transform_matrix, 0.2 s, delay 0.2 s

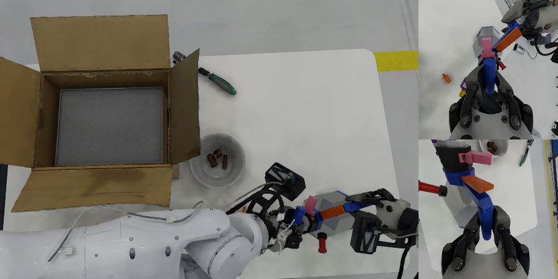R 352 -285 156, 42 61 -67, 90 -17 41, 17. L 312 -158 187, 10 -70 -71, -59 -61 52, 19. Camera 302 16 970, 24 -2 -97, -6 -100 0
right matrix: -0.140 0.895 0.423 0.352 0.770 -0.171 0.615 -0.285 0.623 0.412 -0.665 0.156; gripper: 0.017
left matrix: 0.799 -0.592 0.103 0.312 -0.365 -0.615 -0.699 -0.158 0.477 0.522 -0.707 0.187; gripper: 0.019

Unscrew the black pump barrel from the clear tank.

right matrix: -0.140 0.894 0.425 0.351 0.764 -0.175 0.621 -0.281 0.630 0.412 -0.658 0.157; gripper: 0.000
left matrix: 0.815 -0.564 0.130 0.322 -0.341 -0.649 -0.680 -0.145 0.468 0.511 -0.721 0.182; gripper: 0.000
